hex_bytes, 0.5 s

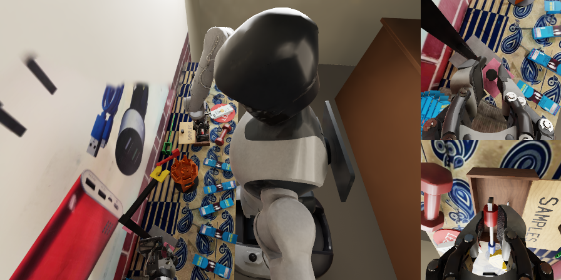R -44 982 730, 14 99 -2, -99 14 -4, 17. L -161 817 106, -18 67 72, 97 1 23, 14. Camera 1055, 0 82 57, 100 0 0

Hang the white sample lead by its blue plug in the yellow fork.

800800800800800800FFF8047FC805804809805BE6
